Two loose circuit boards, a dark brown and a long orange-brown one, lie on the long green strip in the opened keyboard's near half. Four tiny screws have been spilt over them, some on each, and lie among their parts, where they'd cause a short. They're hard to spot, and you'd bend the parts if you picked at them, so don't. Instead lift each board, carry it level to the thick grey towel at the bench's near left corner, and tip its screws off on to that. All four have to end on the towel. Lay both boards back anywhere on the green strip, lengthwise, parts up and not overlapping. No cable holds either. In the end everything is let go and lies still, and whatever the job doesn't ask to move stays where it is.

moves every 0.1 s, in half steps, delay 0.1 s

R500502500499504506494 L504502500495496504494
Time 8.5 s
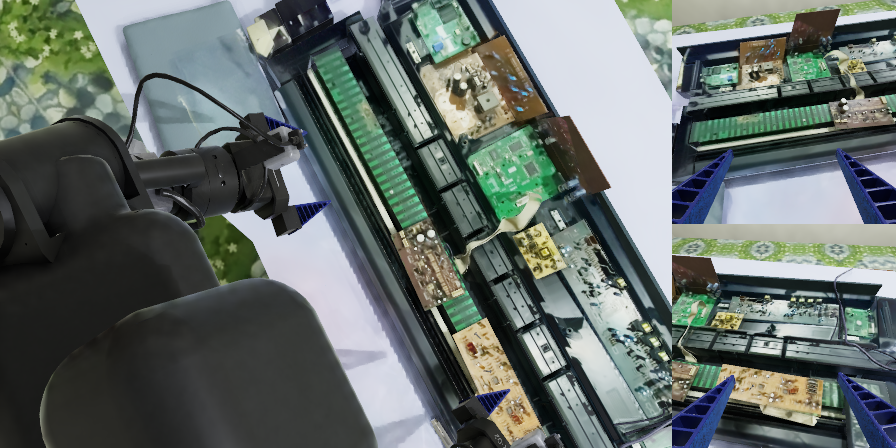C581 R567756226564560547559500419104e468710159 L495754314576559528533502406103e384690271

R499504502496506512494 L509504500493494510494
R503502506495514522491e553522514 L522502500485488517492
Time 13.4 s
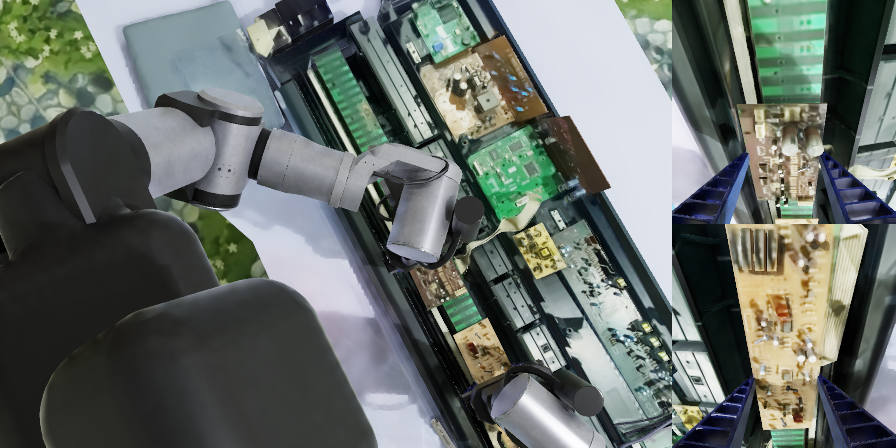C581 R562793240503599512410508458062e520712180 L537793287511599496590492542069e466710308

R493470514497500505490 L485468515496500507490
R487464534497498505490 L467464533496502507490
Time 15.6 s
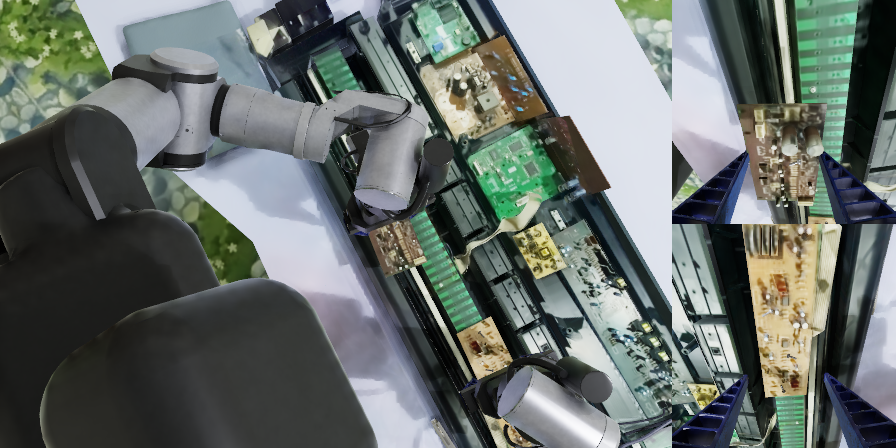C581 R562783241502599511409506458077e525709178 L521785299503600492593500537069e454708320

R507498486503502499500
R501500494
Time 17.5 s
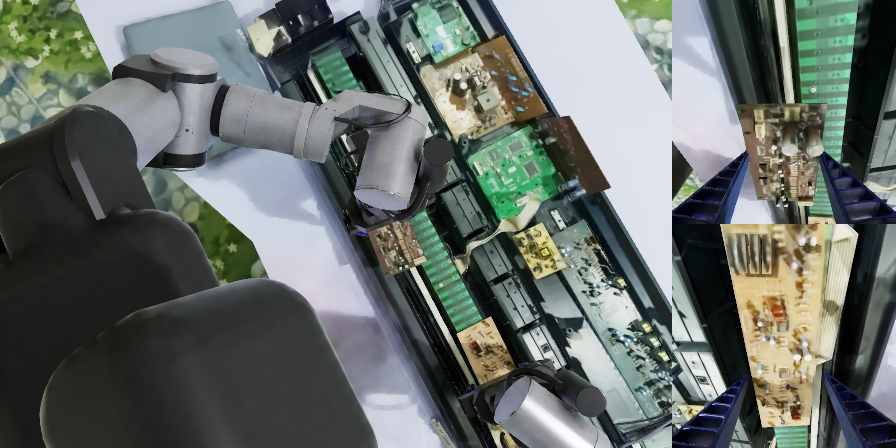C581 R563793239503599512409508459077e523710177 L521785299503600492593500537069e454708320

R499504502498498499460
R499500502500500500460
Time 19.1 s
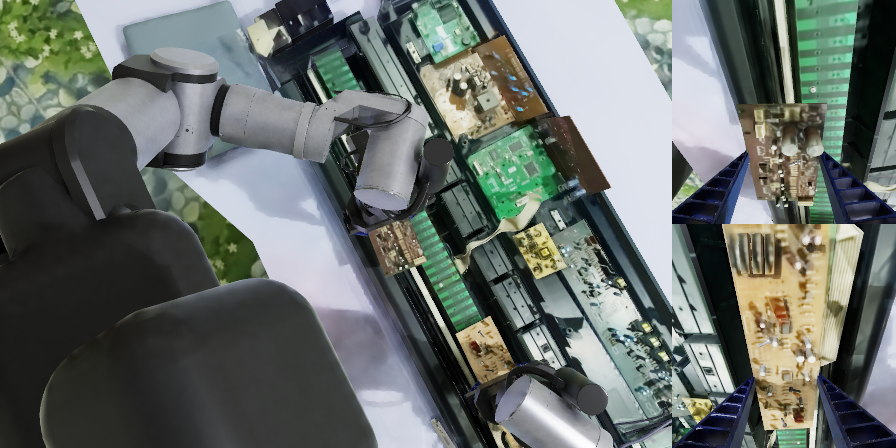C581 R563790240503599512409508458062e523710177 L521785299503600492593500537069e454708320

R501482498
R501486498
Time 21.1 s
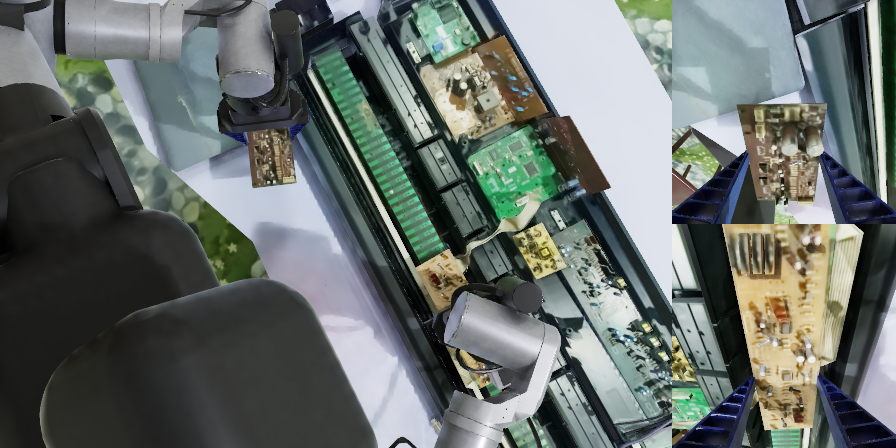C581 R548790266502599512411508455062e523710195 L471785335502600491599499512069e411688334

R501514503e515492501 L392502577501512503490
R499506502e519490499 L392502582504510502490
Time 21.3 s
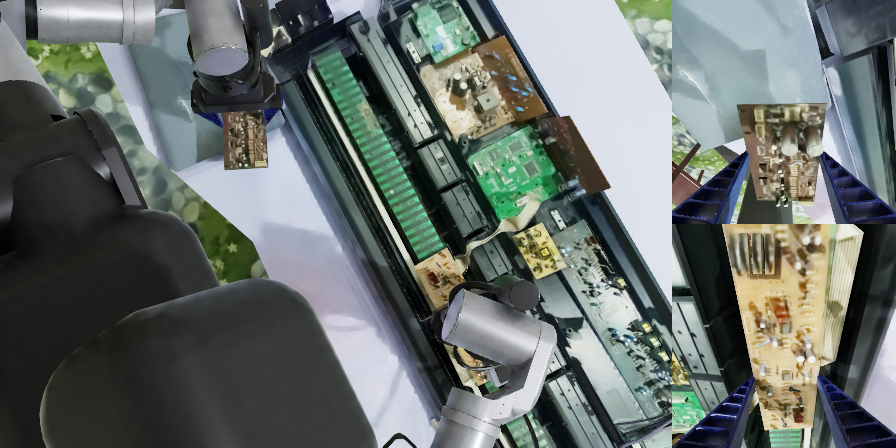C581 R547792267502599512411507455062e523710196 L461785342501600490600499506069e406682335

R503502499498498499516 L392500577503508504490
R500502500500498500517 L394500578501508503490
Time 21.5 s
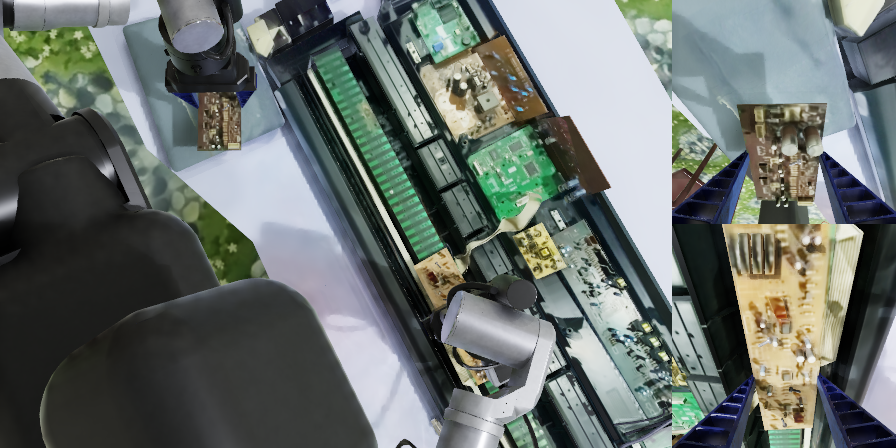C581 R548793267502599512411507455062e525709196 L451785349501600491600499502069e403678335

R501502503500498500515 L410502568501508507490
L423502557502506514490
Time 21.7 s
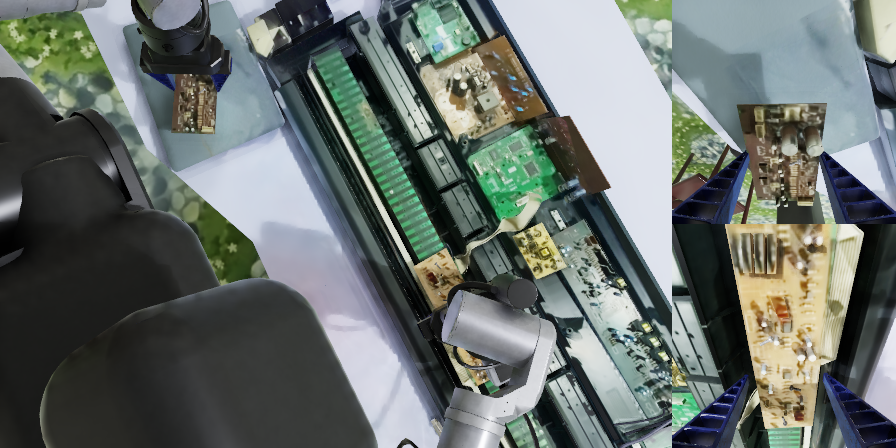C581 R548793267502599511411507455077e525709196 L442785356500600490600500498069e401675335

R499494502e519490494 L455502535498504521490
R499488502e522488491 L472504524497502528490
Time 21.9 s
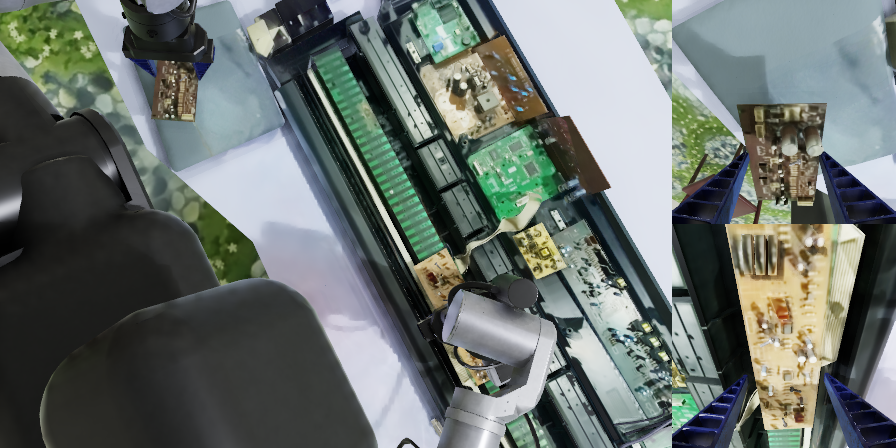C581 R547793267502599511411507455077e526708196 L435785360494599490600506495069e402675336

R507472495 L490504515496500529490
R504460493 L495506506495498531490
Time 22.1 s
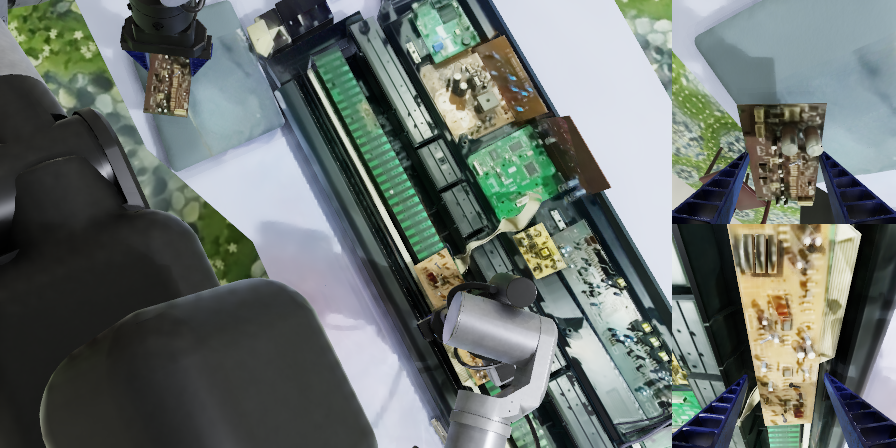C581 R548791267502599511411507454077e528707195 L433786362483598489599516494069e407677338

R510446476 L499508502495500531490
R513438462 L499508502497500532490
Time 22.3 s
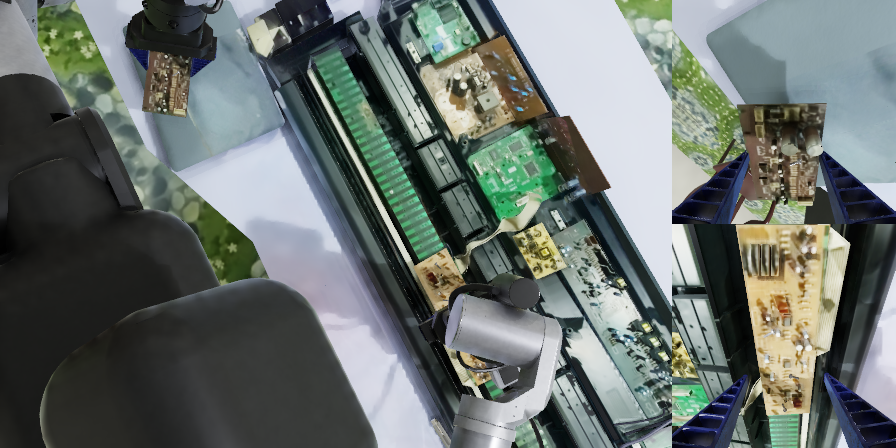C581 R548787265502599511411507454077e529707192 L432786362472595486596527494069e414681340

R521440439 L498504504500500530490
R524442427 L500502504504500527490
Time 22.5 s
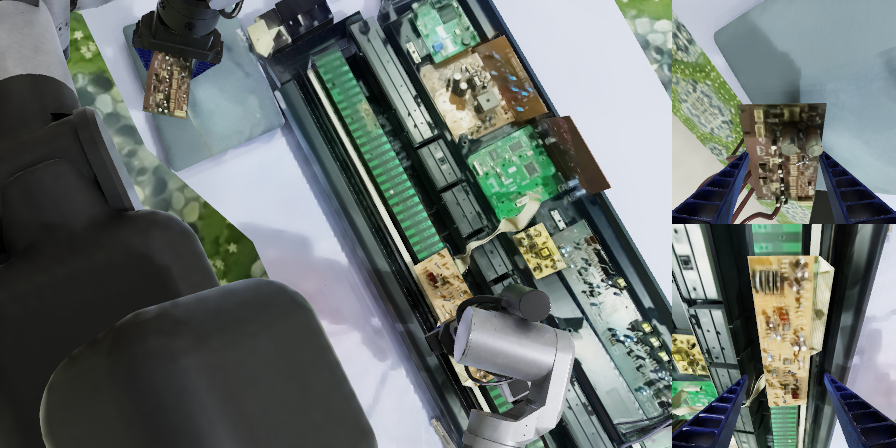C581 R550780261502599511411507454077e531706187 L432787362462591486592538493069e420684341

R532456413 L498496504516502517490
R535466410 L499492502525504508490
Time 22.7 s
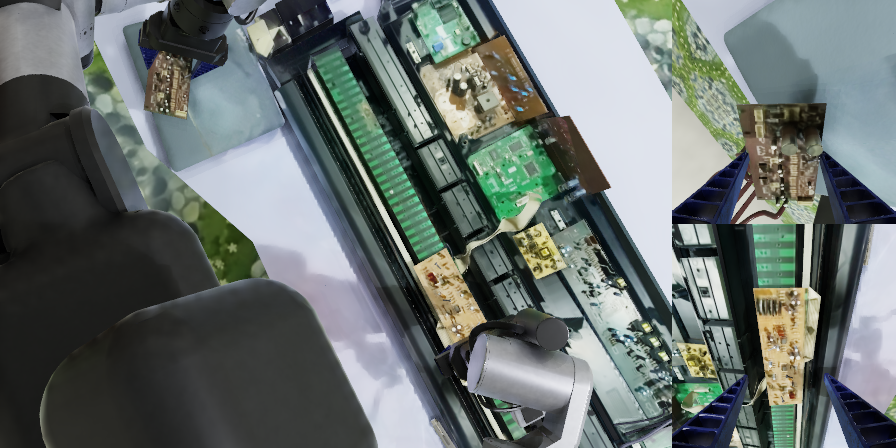C581 R552775252502599511411507454077e533704179 L432787362454588488589545495069e424686341

R540478401 L496486503534510500490
R542482402 L499482502542514493490
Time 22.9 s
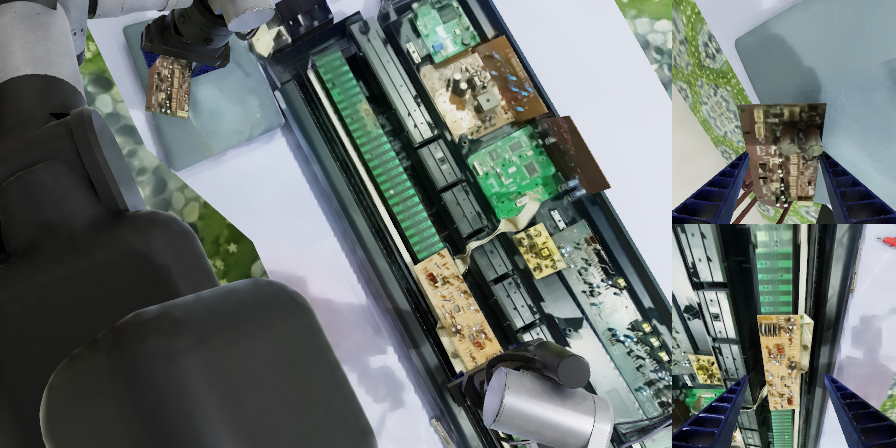C581 R556772243502599512411507454077e534702171 L433786363453588499588547499069e422685341

R537486416 L497480496545516492490
R533488427 L497482492543516491490e447488481
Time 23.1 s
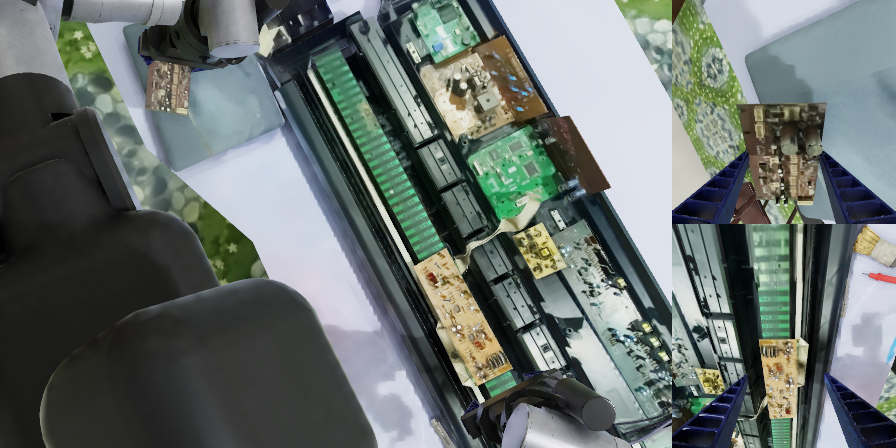C581 R560770233502599511412507454077e534699163 L433784364455588516589545503069e416682340

R521492450 L499484493539514491490e457498478
R516496465 L498486490533510492490
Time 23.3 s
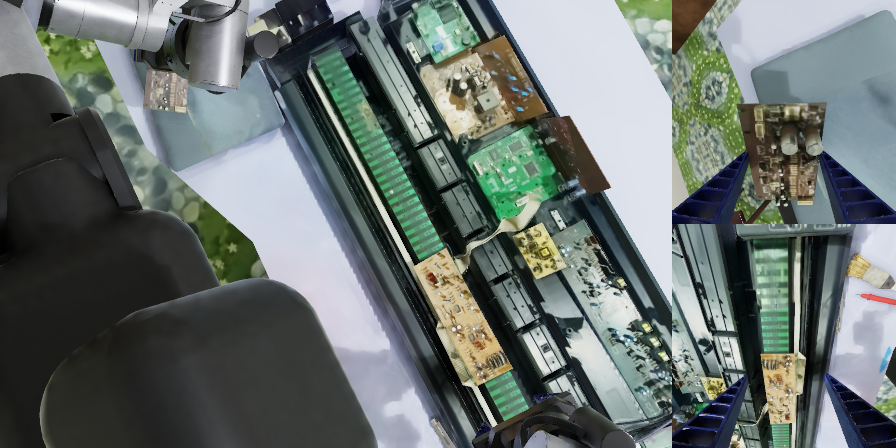C581 R563769227502599511411507454077e533697159 L433782364460585533591541505069e411681339

R505498487 L497490492521506495490
R503500495e492506498 L496496491513504498490
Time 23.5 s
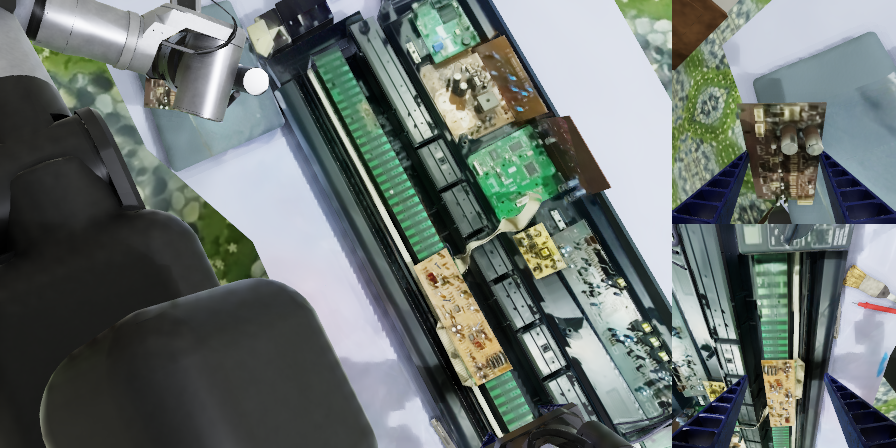C581 R564769224502599511411507454077e533696157 L433781364463582543592538506069e409681337

L497496501507502499490
L496502495
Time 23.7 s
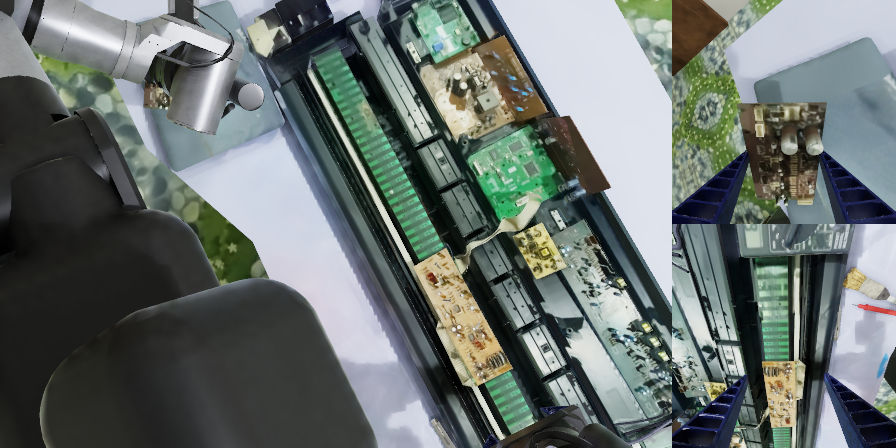C581 R564769224502599512411507454077e532697156 L433780363464581547593537507069e408682336

hold
L496500503
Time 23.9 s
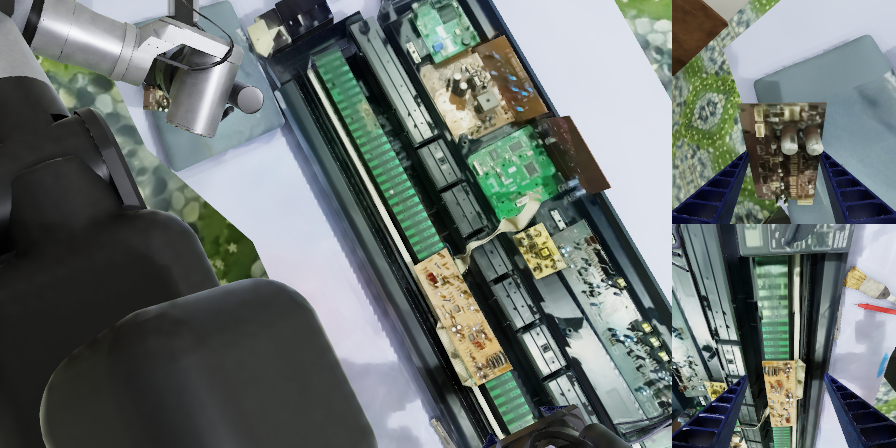C581 R564769224502599512411507454077e532697157 L433780363464581547593537506069e408682336

L496500503
L496498503
L496498503
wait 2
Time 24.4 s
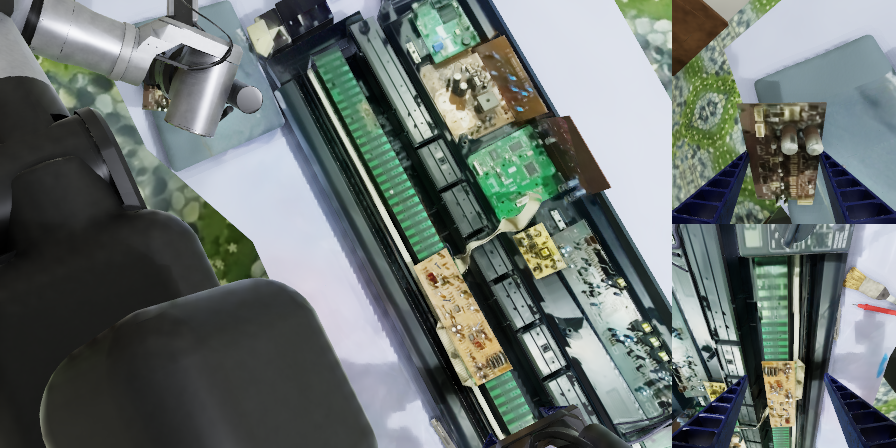C581 R564769224502599512411507454077e532697157 L433780363464581547593537506069e408682336

hold
L507500499497496496490
L515502497493494492490
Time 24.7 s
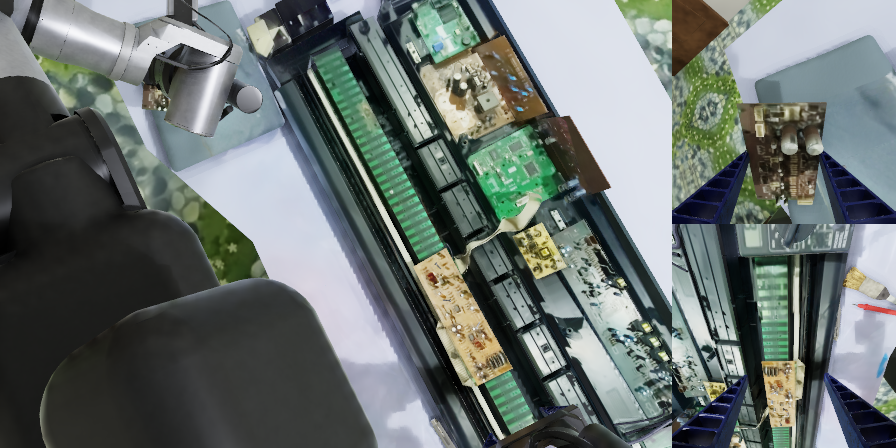C581 R564769224502599512411507454077e532697157 L433780363464581546593537507069e408682336

L532500499487486482490
L542500497480478474490
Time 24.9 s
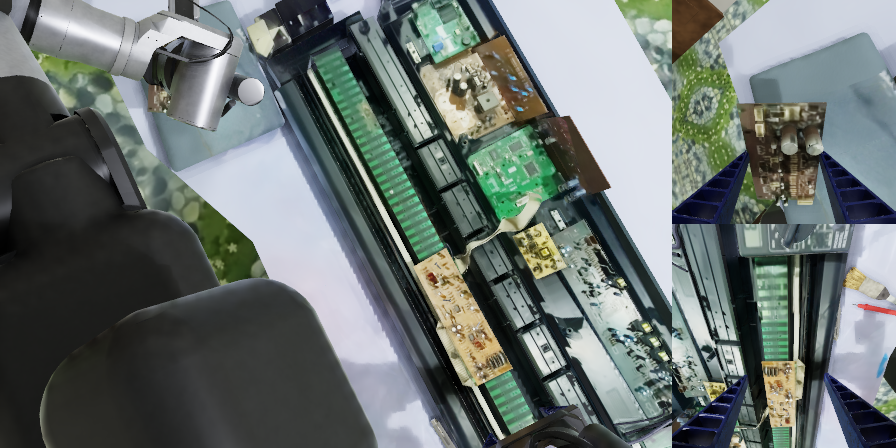C581 R564769224502599512411507454077e532697157 L435781362467585542594533509069e407680337

L559496499477472466490
L564498497475470462490
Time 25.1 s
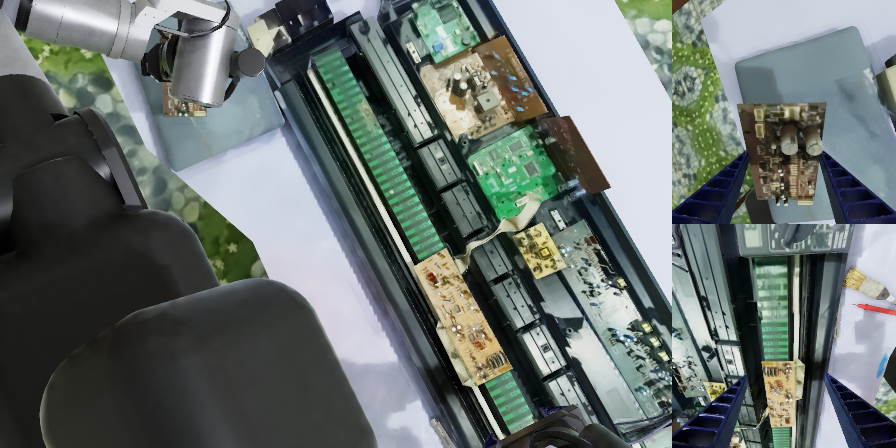C581 R564769224502599511411507454077e532697157 L440781361473591531596524515069e407678338

L578498498475472465490
L582500498478474468490
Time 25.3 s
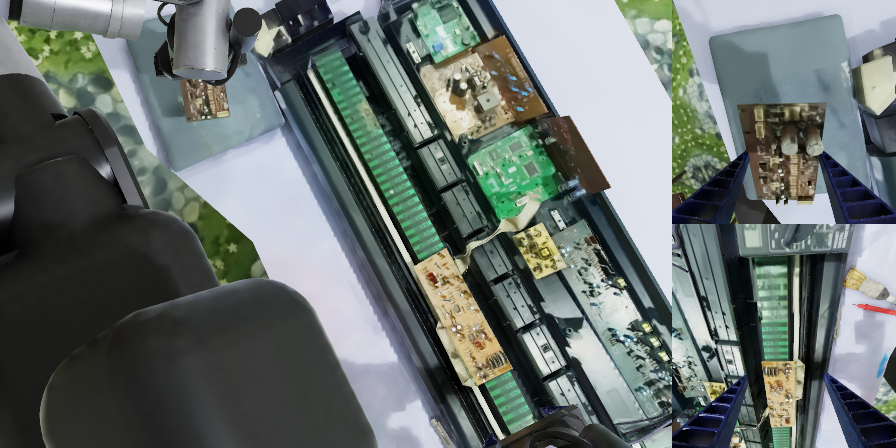C581 R564769224502599511411507454077e532697157 L448781360483597520597513523069e406676338

L602504494481478472490
L610508492484482478490
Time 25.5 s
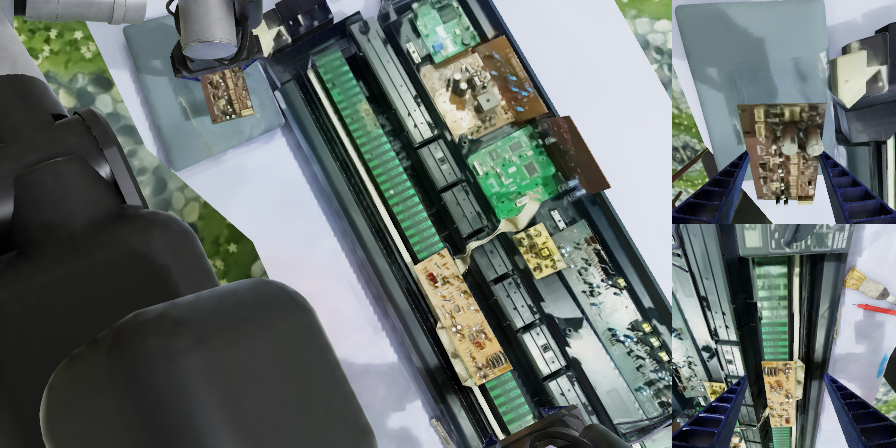C581 R564769224502599511411507454077e532697157 L457781359492599511595504531069e408678338

L623508489489488483490
L624510488489490487490
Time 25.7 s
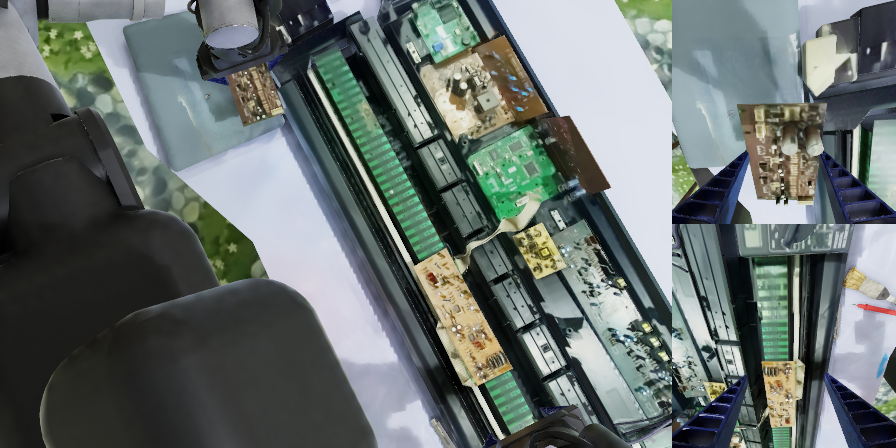C581 R564769224502599511411507454077e532697157 L468782358499600506593499536069e413682338

L626510487490490488490e582558493
L625510486491490486490e585552488
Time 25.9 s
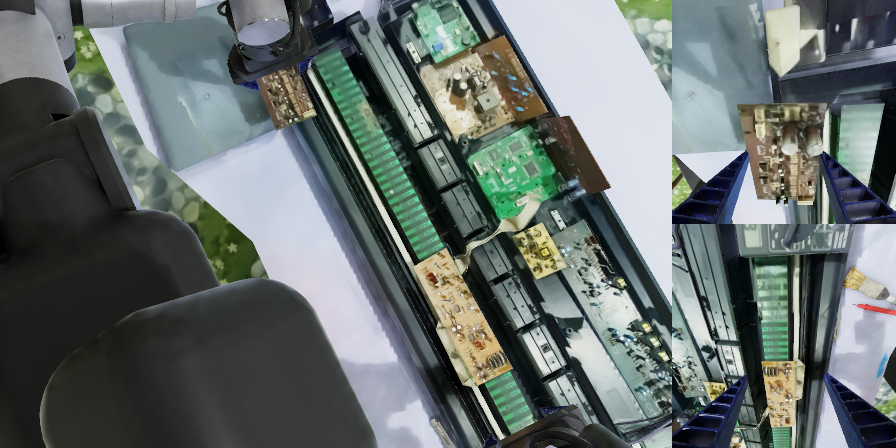C581 R564769224502599511411507454077e532697157 L480783357503600502592497539069e420688338

L609516485492492489490
L590522491493492492490
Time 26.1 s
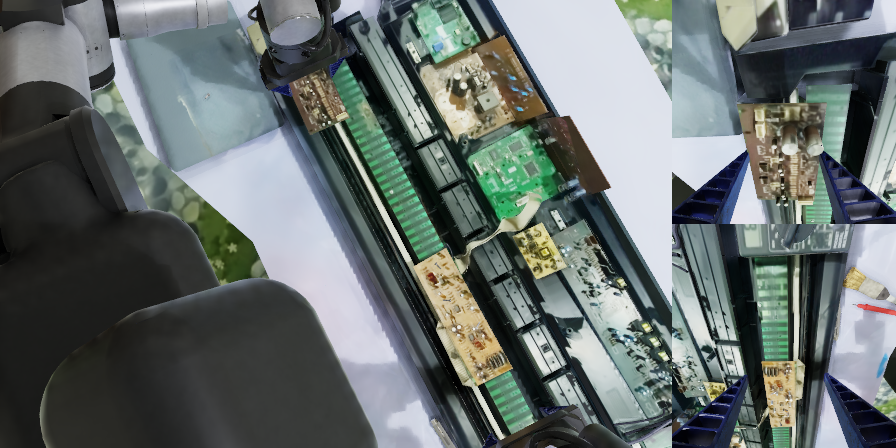C581 R564769224502599511411507454077e532697157 L492784356507600499590494543069e428693337

L562530489496496495490
L540534492
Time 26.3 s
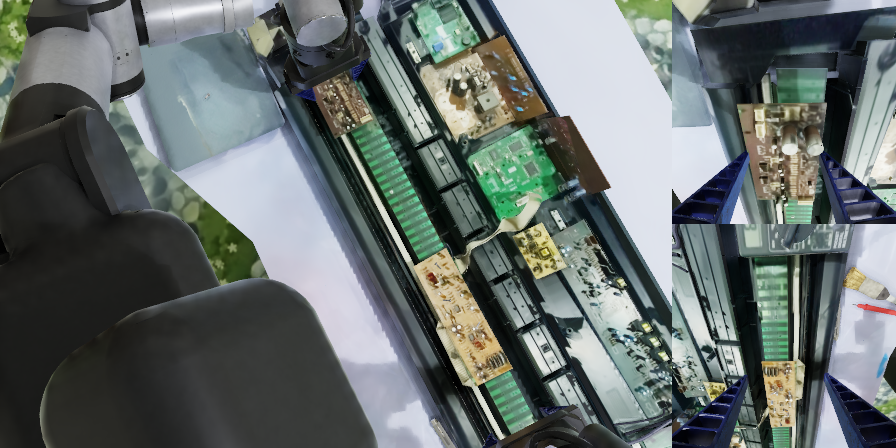C581 R564769224502599511411507454077e532697157 L501786355510599497589493545069e435695336

L522530493
L512524495
